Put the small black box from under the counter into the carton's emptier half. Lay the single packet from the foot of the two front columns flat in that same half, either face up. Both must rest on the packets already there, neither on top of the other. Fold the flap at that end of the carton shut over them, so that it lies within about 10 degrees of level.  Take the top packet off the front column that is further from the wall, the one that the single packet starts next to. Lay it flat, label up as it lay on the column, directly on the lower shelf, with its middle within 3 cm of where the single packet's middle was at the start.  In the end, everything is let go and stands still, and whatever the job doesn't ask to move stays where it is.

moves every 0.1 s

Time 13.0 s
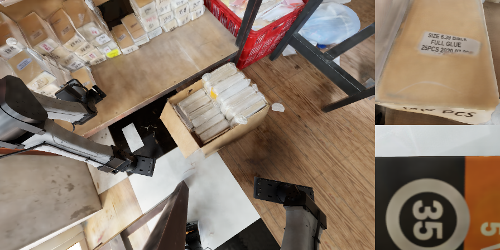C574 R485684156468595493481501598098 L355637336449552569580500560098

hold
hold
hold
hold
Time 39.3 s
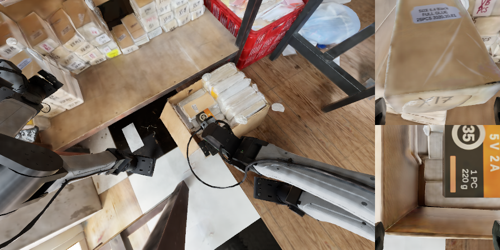C574 R514639274474589538583501555097 L345594323443545569577500564097

R494483497509502504500
R495483497509502504500
R495484497509502504500
R496484497509502504500
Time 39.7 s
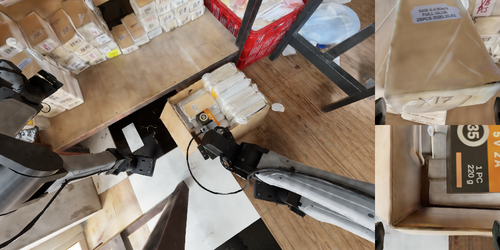C574 R513638271473587541584500555097 L345594323443545569577500564097

R495484497508502504500
R496484500507501504500
R496484503507501504500
R497485504506501503500
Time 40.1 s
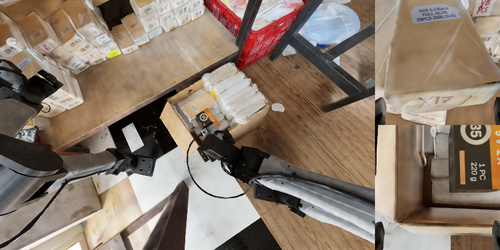C574 R513638270472586543584500555097 L345594323443545569577500564097

R497485504506501503500
R497485504505501503500
R497486504505501503500
R497488503504501502500
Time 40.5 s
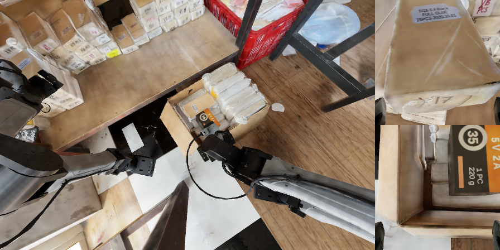C574 R513635270470584545584501554097 L345594323443545569577500564097

R499493502503501501500
R500497501
R500498501
hold
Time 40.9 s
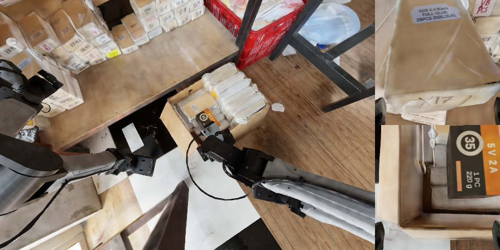C574 R513634271471583547585500553097 L345594323443545569577500564097

hold
hold
R495501494503500502488 L504499503
R490501487506500504488 L508500506500502500500
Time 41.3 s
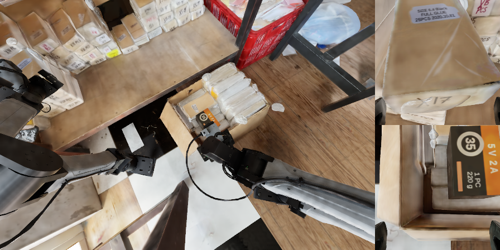C574 R512634269470582548584500554089 L346594323443545569577500563097

R486503481509500506472 L509500506
R485504480511502507478 L506500504500502500500
R484504482514504509465 L504500503
R482506483515505510475 L503500504
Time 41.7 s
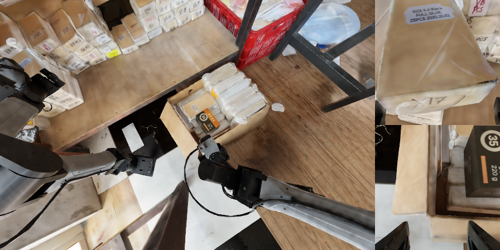C574 R506635260463575555583499556047 L347594324443545569578501563097

R484512484517506511473 L500500507
R486517485517507511485 L498499510
R489520488517507511480 L496499512
R488519491518507513486 L496499512
